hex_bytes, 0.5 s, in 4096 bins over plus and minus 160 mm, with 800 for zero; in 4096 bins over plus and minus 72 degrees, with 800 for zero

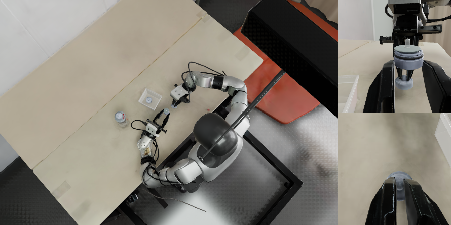R 30 1341 433, -50 72 -48, -68 3 74, 8. L -13 1301 376, 56 -20 81, 82 -1 -57, 25. Camera 1392, 0 96 28, 100 0 0

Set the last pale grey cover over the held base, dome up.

8D17FD7EA800800800FFF800800800800800800FFF
